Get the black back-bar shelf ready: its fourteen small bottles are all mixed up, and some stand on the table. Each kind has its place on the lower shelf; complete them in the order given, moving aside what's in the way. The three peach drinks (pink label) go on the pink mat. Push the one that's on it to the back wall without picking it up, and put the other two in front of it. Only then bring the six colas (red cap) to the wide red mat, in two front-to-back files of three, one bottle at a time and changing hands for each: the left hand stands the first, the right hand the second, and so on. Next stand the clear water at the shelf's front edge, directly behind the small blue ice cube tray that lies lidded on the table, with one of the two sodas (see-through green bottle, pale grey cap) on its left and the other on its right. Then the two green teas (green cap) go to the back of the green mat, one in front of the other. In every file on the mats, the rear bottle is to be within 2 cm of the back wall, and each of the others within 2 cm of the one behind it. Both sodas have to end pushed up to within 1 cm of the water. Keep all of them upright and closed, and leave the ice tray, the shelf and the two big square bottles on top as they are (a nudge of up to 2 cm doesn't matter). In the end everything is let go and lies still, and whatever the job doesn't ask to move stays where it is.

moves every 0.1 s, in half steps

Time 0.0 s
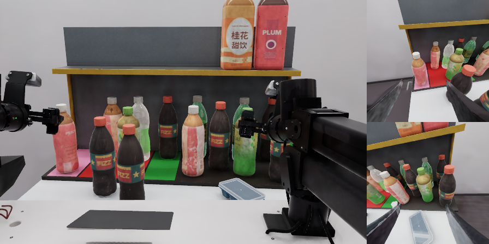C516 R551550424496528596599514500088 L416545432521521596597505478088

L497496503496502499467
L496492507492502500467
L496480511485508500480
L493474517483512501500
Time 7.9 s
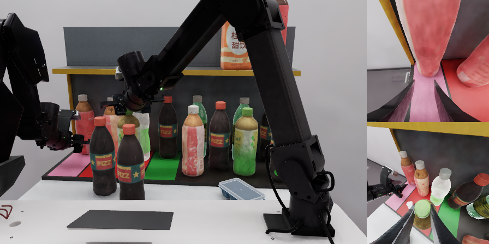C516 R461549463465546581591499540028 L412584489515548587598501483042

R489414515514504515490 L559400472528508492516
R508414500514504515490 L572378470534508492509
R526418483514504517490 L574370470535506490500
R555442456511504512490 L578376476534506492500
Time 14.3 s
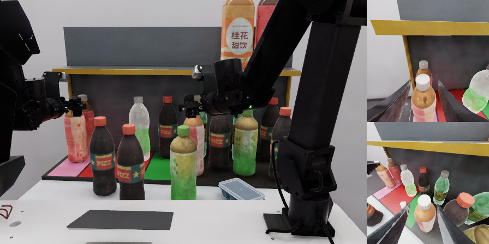C516 R509545456459529587590499543052 L414546483518503598598500482054

R483518537504496501490 L493488475498498499500
R489506524504498501462 L493492475
R495500511502500501467 L493492475496496501500
R499498502502500501480 L490486464496496501500
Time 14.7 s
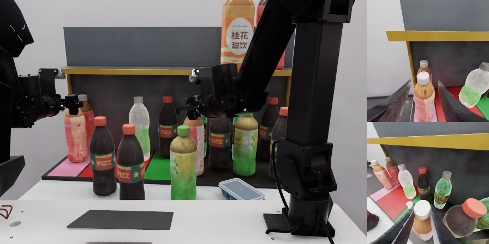C516 R508547460458528587590499543029 L413544478517504598599500483054

R500500500502500501484 L489480453496496501500
R499482504508500502484 L483476445494494500500
R495464509513500506484 L479472439491492501500
R495436511517500507490 L471470439489490501500
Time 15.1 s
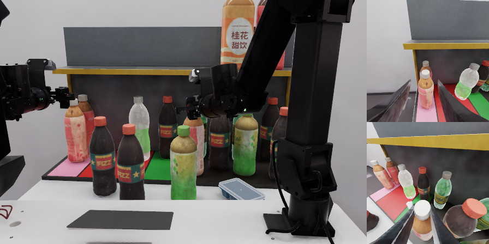C516 R508547460459528587590499543029 L411536467514506599599500486054

R495408511520500510490 L464470441487488500500
R467404511520500510490 L445468454485484502500
R440412511519500512490 L430466468483482501500
R404434506513500512490 L409462489481478500500
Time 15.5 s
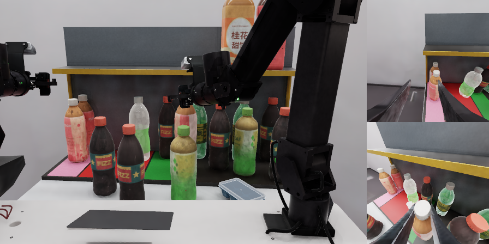C516 R500538461457524587590498544029 L399526459503511599600500497054

R383448506509502513490 L395458501484476499500
R372452507509504513490 L401464509485476500500
R372448509508504515490 L416468514488480498500
R373448511510506516490 L439478515490486499500
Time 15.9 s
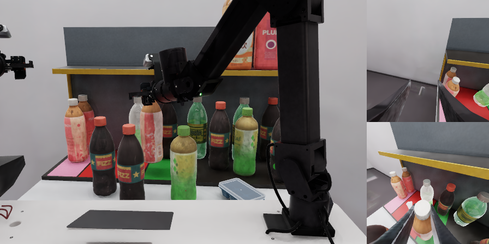C516 R475537461456525586589499546029 L380519461487519597599499513054

R372450509508506515490 L453484511494490500500
R372452507508506515490 L477492506
R372452507506506514490 L491496501
R374452510506506514490
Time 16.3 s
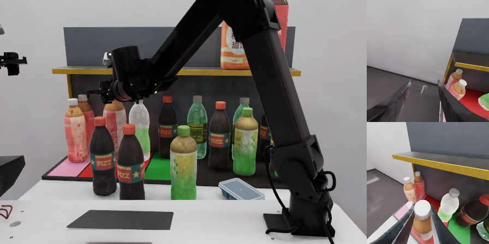C516 R448536461455525586589500546029 L376518461484521597599499516054

R374454510506506514490
R376456510506506514490 L499496502
R377458513506506514490
R392464519506506514490
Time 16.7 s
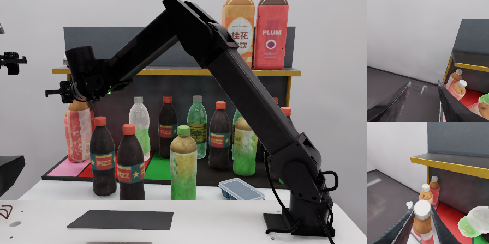C516 R423537463455524586588500547029 L376517462484521597599500516054

R409468524506506514490
R441472528507506512490
R464472529507508512490
R485474521507508512490
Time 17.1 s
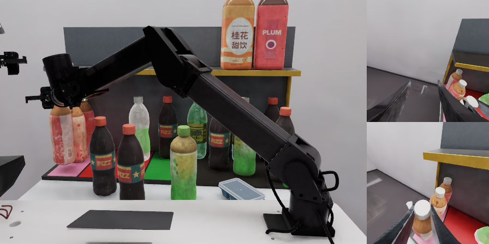C516 R410542467455525586588500547029 L376517462484521597599500516054

R498476512508506515490
R506486506505506510490
R507496504503504505490
R506498502501504502527
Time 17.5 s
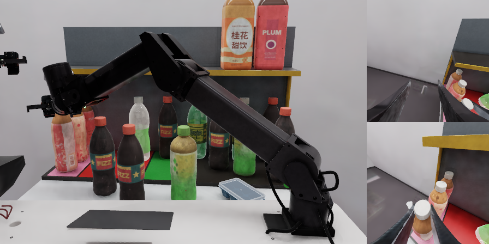C516 R411547467456527585588499547032 L376517462484521597599500516054

R506496502500504500527
R506496502500504500520
R506498502
R504496501
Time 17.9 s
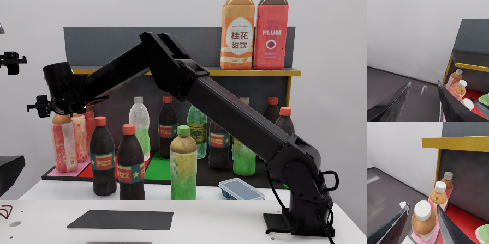C516 R411547467456527586589499546054 L376517462484521597599500516054

R504496501
R504496501
R504498501
hold
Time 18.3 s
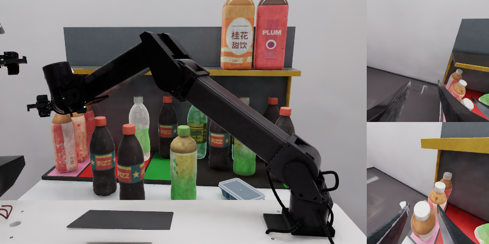C516 R411546467457527586589498545054 L376517462484521597599500516054

hold
hold
hold
R510498486
R521496473
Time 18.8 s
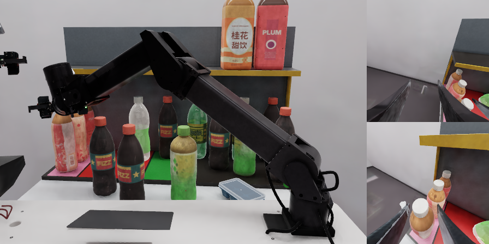C516 R413548466458528586589497545054 L376517462484521597599500516054

R540482458
R555466450
R587454455504504507500 L516504503500502500500
R614454464505506506500 L531506507502504501500
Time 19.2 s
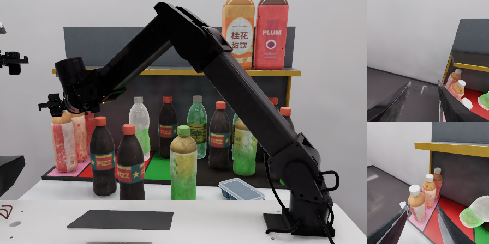C516 R427543456458528586589497545054 L378517462486521597599500515054

R630454477505510506500 L567514514504506499500
R638454488505510506500 L594516520506508500500
R642456493505510504500 L620518524509508499500
R642460493505510504500 L630520527511508499500
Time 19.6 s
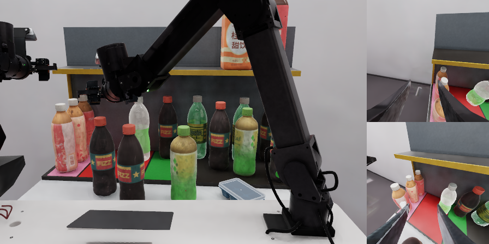C516 R454534453464525590593499537054 L399522466494519598600501506054

R640462493504508501500 L634520528513508500500
R638464492504506501500 L633518530513508498500
R638466492504506499500 L635516529514508496500
R639470490502506499500 L635512529514508496500
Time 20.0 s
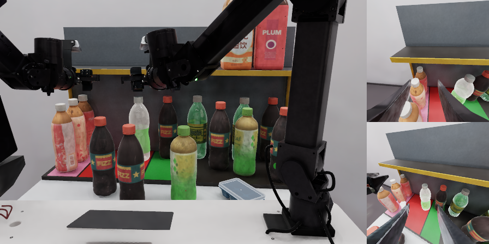C516 R483525452470522593595500531054 L427528472502514599600502497054

R639472490501508496500 L637508531514510496500
R637474490501508496500 L635510531514510496500
R618482490499504496500 L634512528514510496500
R599488491497502495500 L632512528514510496500
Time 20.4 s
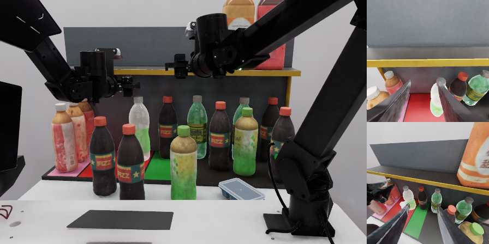C516 R510517450477519595597501523054 L455532479511507599599502489054

R567498491497500495500 L629508531514510496500
R548502494497500495500 L627508530512510495500
R520508496497498495500 L610508529511508497500
R504510499497496495500 L598508528511508497500
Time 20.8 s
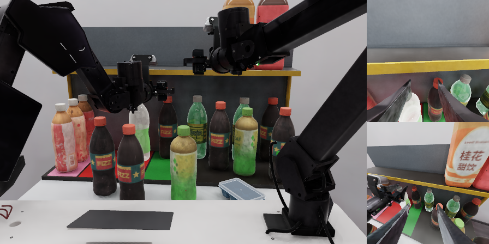C516 R518515449479519596598500521054 L479535486518500598598501482054

R496514499497496497500 L570508524511506499500
R496512499 L552510516509504499500
R496510501 L525504508505502497500
R496510501 L509498499
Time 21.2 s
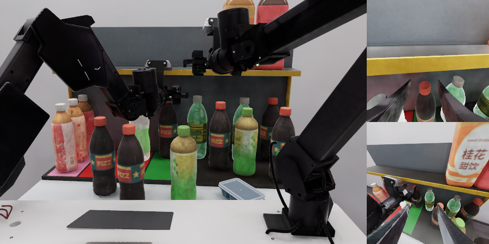C516 R518516449478520595597500522054 L487537489520496598598501480054

R498508501 L501494498
R500504500 L501494498
L501494498
L501496498
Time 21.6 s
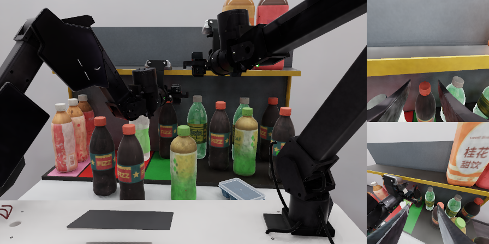C516 R518517449478521595597499523054 L487537489520496598598501480054

L501496498
L501496498
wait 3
L502512507
L504526516
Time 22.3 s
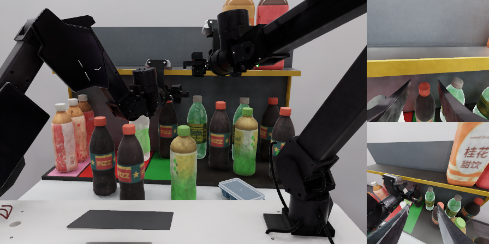C516 R518517449477521595597499523054 L487537489520495598598500480054

L503542524502500501500
L503552526
L503538518500500500489
L503522511500500500489
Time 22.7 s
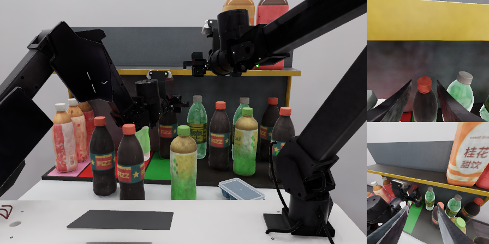C516 R518517449477521595597499523054 L488545493519495598598501481047

L502508507501500498462
L501508504500500500467
L499508502499500502482
L501508502499502502484
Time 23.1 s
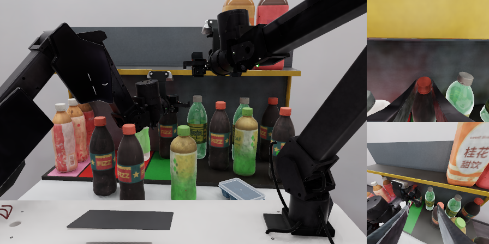C516 R518517449477521595597499523054 L488545493519494598598500481029

L501488504504502495484
L501468504509502490484
L501442502512502489490
L501414502515502486490
L500404487514504488490
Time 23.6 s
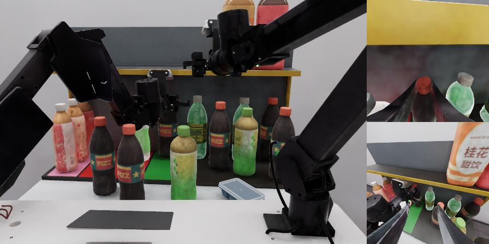C516 R518517449477521595597499523054 L488543493519495598598501481029

L498394472515508486490
L495400448515512486490
L494412431512514489490
L479424418512512489490
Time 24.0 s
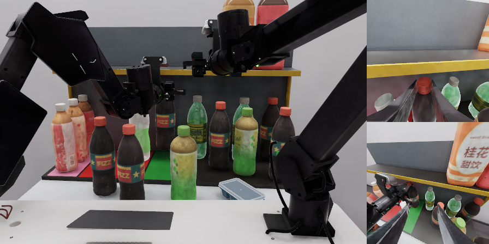C516 R518517449477521595597499523054 L486533483525494597597500475029

L466426412512512487490
L433438419512506487490
L408446424513500485490
L383454458515494486490
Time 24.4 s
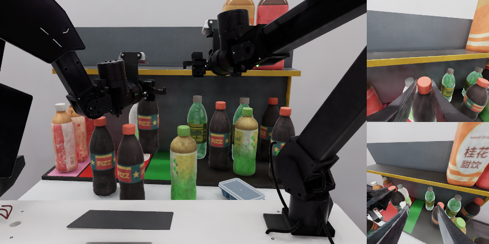C516 R518517449477521595597499523054 L472531468528495596596501472029

L371458490517492486490
L375460533519490487490
L390462560518492489490
L424468585518494489490
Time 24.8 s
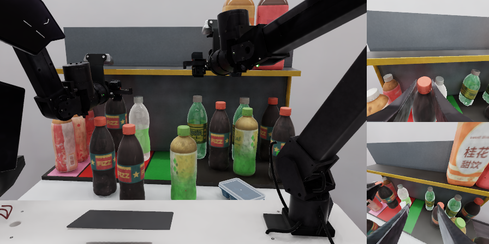C516 R518517449477521595597499523054 L448532476518494598598501482028

L446478603517492491490
L473486601517494491490
L487486592517492491490
L498484568517494491490
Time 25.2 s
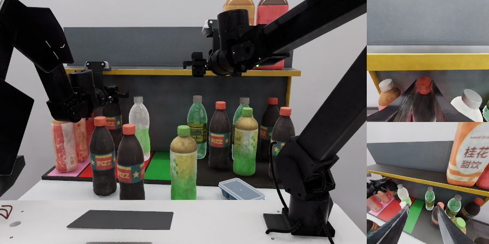C516 R518517449477521595597499523054 L442539494512494599599500488028

L502480549517496491490
L501482525517498493490
L497482510519498493490
L498488501512500495490
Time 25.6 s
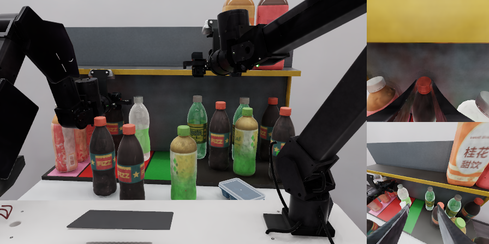C516 R518517449477521595597499523054 L442545499510494599599500490028

L498492499507500498490
L498500499502500499527
L499510498498500501527
L498512499498500501519
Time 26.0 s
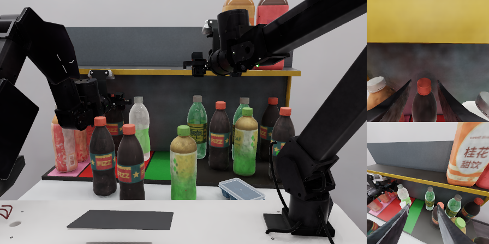C516 R518517449477521595597499523054 L442544499510493599599500490053

L498514499
L498510499
L498508499
L498508499
L500508500
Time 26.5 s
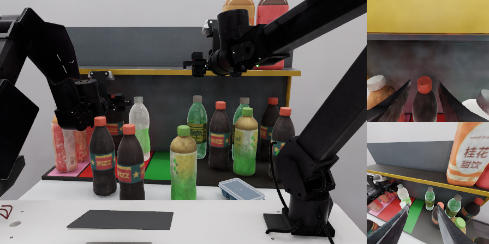C516 R518517449477521595597499523054 L441545499510494599599500490054

L500506500
hold
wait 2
L502494488496500501500
L503486478491502501500
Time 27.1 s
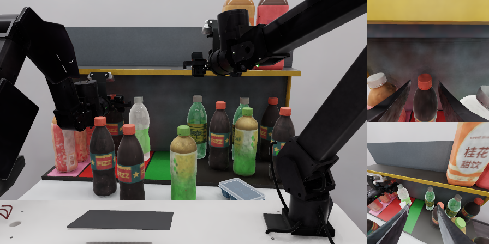C516 R518517449477521595597499523054 L441546497511496599599501489054

L516466461485502502500
L526458447479502502500
L550466440475500501500
L564480440472496502500
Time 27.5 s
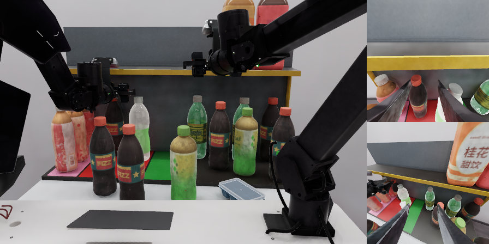C516 R518517449477521595597499523054 L449538487513508599599500487054

L575500447476492503500
L575510460482488503500
L556518475489486501500
L540520487492488500500
